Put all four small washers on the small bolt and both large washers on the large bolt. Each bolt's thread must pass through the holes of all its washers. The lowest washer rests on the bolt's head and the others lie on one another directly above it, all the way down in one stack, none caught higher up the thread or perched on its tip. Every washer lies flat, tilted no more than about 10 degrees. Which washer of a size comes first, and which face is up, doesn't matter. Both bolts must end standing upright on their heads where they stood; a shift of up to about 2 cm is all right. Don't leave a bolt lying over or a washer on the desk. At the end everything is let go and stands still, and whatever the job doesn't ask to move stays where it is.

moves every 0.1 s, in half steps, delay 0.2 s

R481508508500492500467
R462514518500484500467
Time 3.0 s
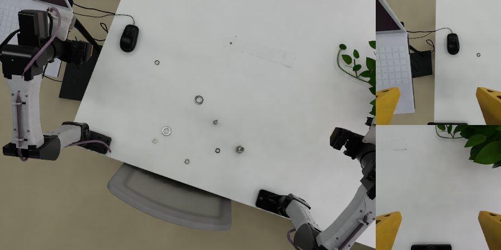C585 R621735261517587546594499467094 L412735334516587546595500468094

R429524530502470500485
R407524534506462499500
R382528529506454499500
R368530522506450499500
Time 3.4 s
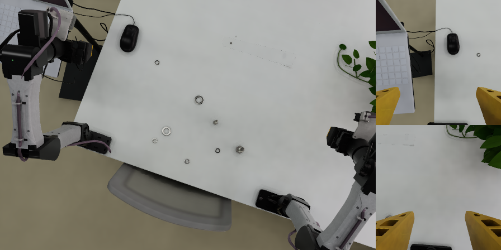C585 R612740265510588547598499482062 L412735334516587546595500468094

R358534511506448501500
R360534503506450501500
R360534487506450503500
R361534477506452503500
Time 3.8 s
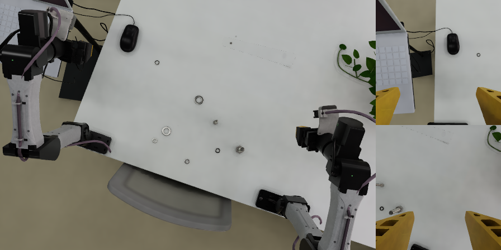C585 R587746269493586550599499516062 L412735334516587546595500468094

R365536462506452503500
R368538456506452503500
R377542441505454506500
R384546434505454506500
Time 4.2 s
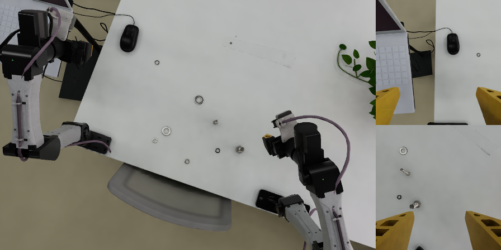C585 R562753264476585548588499547062 L412735334516587546595500468094

R388550432503456506500
R388556434503458506500
R384560450503464506500
R380564465500470504500
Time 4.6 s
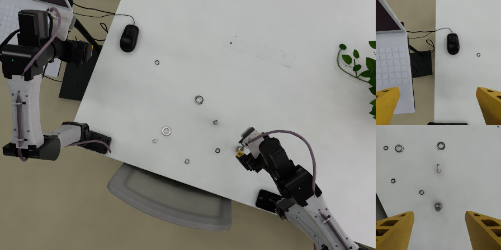C585 R541762253460582540570499572062 L412735334516587546595500468094

R379572477498476502500
R381582479498478500500
R389590480498482500500
R393596479498484500500
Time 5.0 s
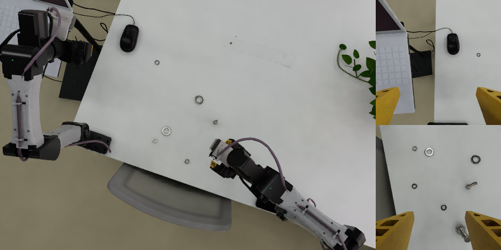C585 R516774248448579533552499585062 L412735334516587546595500468094

R414604483496490498500
R432608483496494496500
R464600488
R485592492
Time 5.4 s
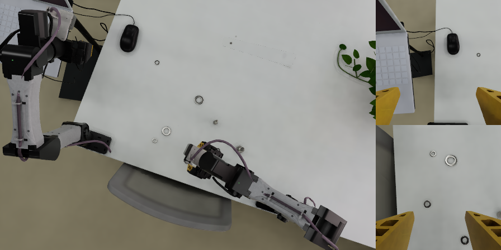C585 R501788246445579528545499589062 L412735334516587546595500468094

R500572496
R504558496
R503540494
R502528496
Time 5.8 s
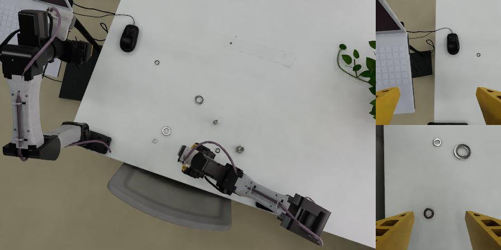C585 R499801246446579528545499589062 L412735334516587546595500468094

R500518496
R500512496
R500510496
R500508496
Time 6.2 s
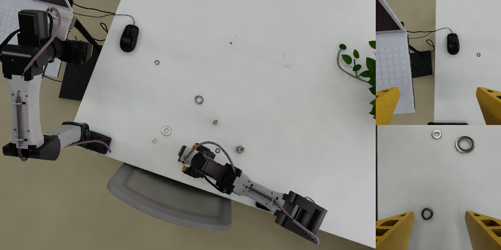C585 R499803246446580528545499589062 L412735334516587546595500468094

R500510496
R502508496
R502504498
hold
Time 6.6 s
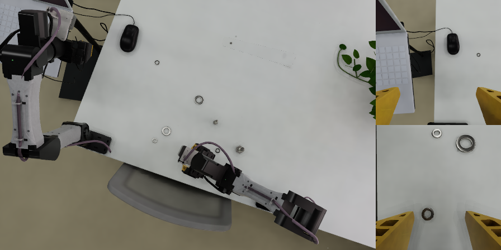C585 R499804245447580528546500589062 L412735334516587546595500468094

hold
hold
R491504493500496502476
R482510484500494502476
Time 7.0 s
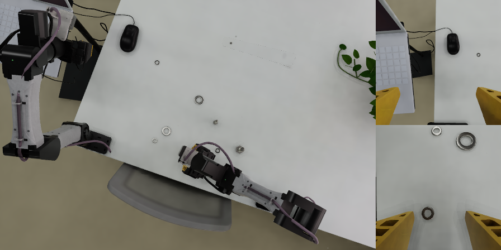C585 R499804245446580528546500589055 L412735334516587546595500468094

R482514480500492500488
R486514481500494498500
R491508491
R494502497
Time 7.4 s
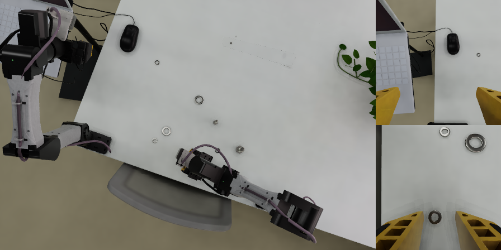C585 R496806242445580526543500590037 L412735334516587546595500468094

R496500500
R496498502
R496498502
R496498500
R496498502
R496496500
R496496502
R496496502
R496496502
R496496502
R496496502
R496496502
R496496502
R496496502
R496496502
R496496502
R496496502
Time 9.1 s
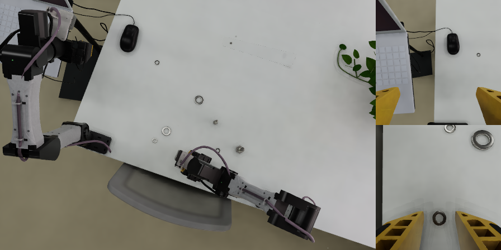C585 R496807242446580526543500591037 L412735334516587546595500468094

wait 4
R502506500498500498500
R504512498
R504512498
R506514497498500496500
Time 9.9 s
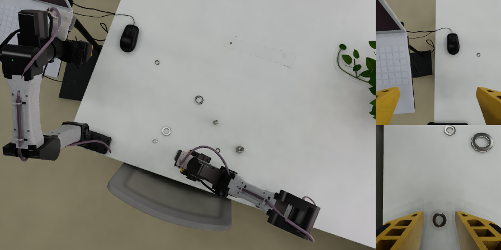C585 R495807242446580526543500591037 L412735334516587546595500468094

R510518495497500494500
R510516495497500494500
R508514497497500494500
R508514497
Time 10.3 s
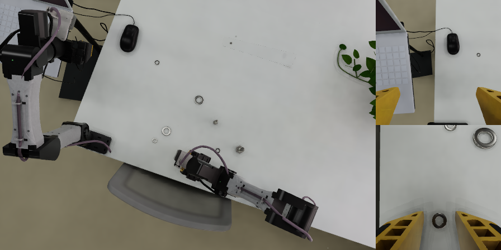C585 R496809242447581525543500591037 L412735334516587546595500468094

R510516495497500494500
R510516495497500494500
R510516495497500494500
R510516495497500494500
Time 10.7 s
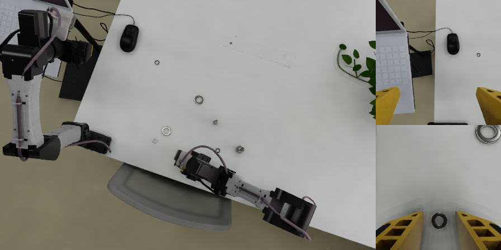C585 R496810242448582525543500591037 L412735334516587546595500468094

R510518495497500494500
R512522495495500492500
R500500500500500500500
hold
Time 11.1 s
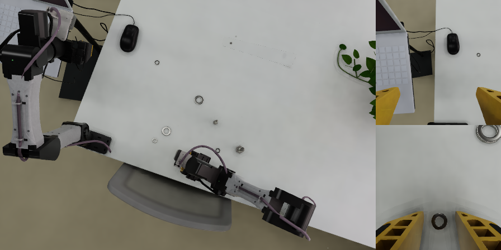C585 R495811242448582525543500591037 L412735334516587546595500468094

hold
hold
R502502500500500500463
R502502500500500500463
R502502498500500500484
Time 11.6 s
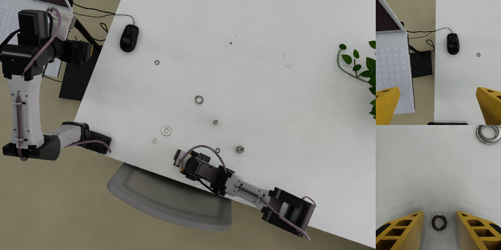C585 R495810242448581525543500590017 L412735334516587546595500468094

R504502498500500498484
R504502498500500498483
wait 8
R487476505503500508490
R471452511505500513490
R473430511505500512490
R473410511503500512490
R480378520503502510490
R487362528501504506490
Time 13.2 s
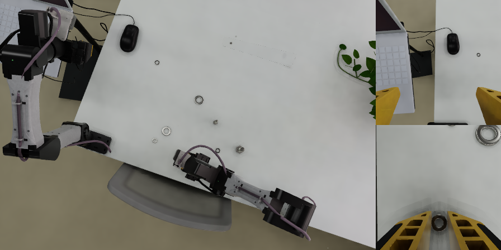C585 R495805242450583524542499591017 L412735334516587546595500468094

R506356556500514502490
R525358584498524500490
R550390613496534496490
R564420626495538494490
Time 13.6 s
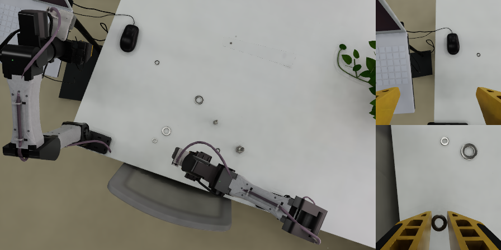C585 R499789246457587523547499588017 L412735334516587546595500468094

R572454625493540493490
R574482623491540491490
R564506608489534491490
R556512594491530493490
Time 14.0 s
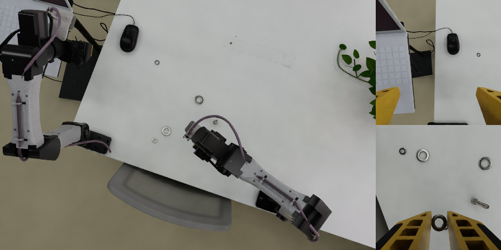C585 R512780265470591527565499576017 L412735334516587546595500468094

R540516572494522499490
R531518559496516500490
R516522540498510500490
R505522530500506502490
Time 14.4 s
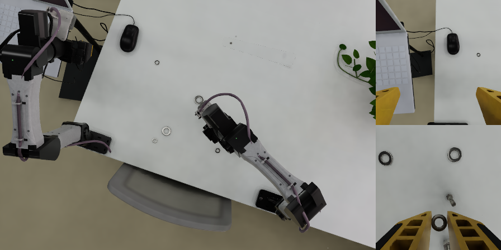C585 R521784277478594526575499566017 L412735334516587546595500468094

R498526522
R500532516
R511546509
R517554508494504499490
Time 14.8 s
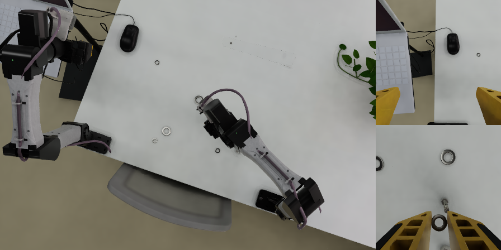C585 R520786280477593528576499565017 L412735334516587546595500468094

R519546510494506499490
R519536512496506498490
R515526510
R513520509
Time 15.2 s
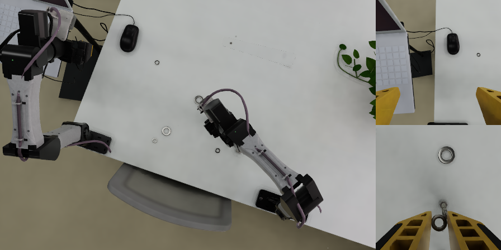C585 R521791280478594528577499564017 L412735334516587546595500468094

R511520507
R511520507
R511520507
R511520507
R508516503
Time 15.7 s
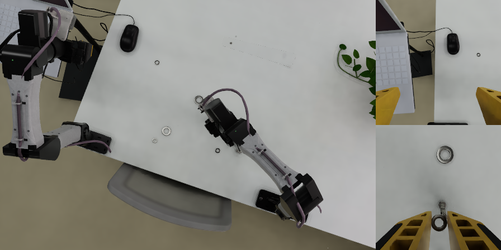C585 R522791281478594528578499563017 L412735334516587546595500468094

R504508502
hold
hold
hold
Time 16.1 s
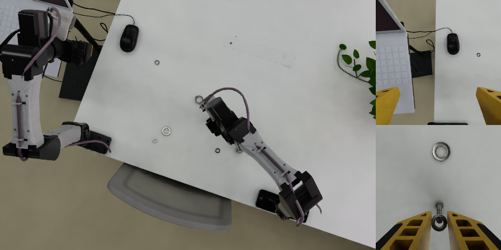C585 R523793282480594527579499562017 L412735334516587546595500468094

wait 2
R498502496498498502490
R497506494
R499508494
R502508496
R504506496
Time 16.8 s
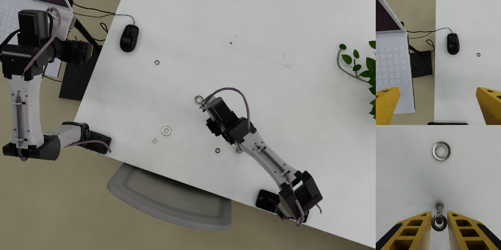C585 R523794281479594527578500562017 L412735334516587546595500468094

R504506496498500500490
R505506493
R503504494498500498490
R503502494
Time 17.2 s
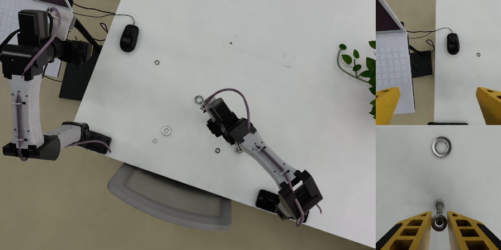C585 R524796281479594526578500562017 L412735334516587546595500468094

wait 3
R502504496
R502510496498500498490
R502514496496500496490
R502518496496500496490
R502516496
R502512498
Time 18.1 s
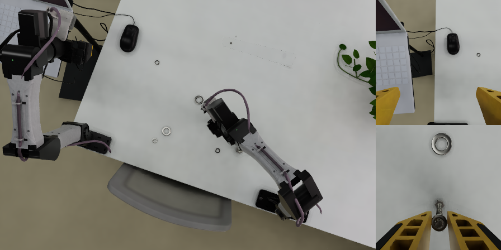C585 R524798280480595525578500562017 L412735334516587546595500468094

R500506498
R500504498
R500504498
R500504498
R500504498
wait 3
